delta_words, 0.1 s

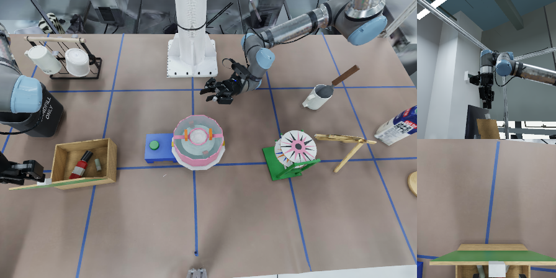R -428 523 119, 0 100 2, -99 0 -16, 46. L 18 623 468, -74 -37 -57, -60 -2 80, 36. Camera 823, 4 91 42, 100 -4 0

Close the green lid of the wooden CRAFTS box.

R down 24 away 1 tipaway 0 open 1 L right 0 tipaway 0 open 1
